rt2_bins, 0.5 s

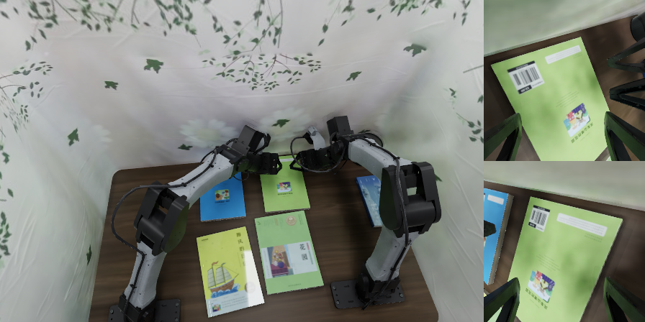R 407 -200 74, 25 59 -77, 32 -80 -50, 78. L 403 -87 91, 27 -58 -77, -38 -80 47, 78. Camera -87 30 919, 53 -3 -85, -9 -100 -2

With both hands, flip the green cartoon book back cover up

0 128 128 127 128 129 128 53 128 128 127 127 129 128 51
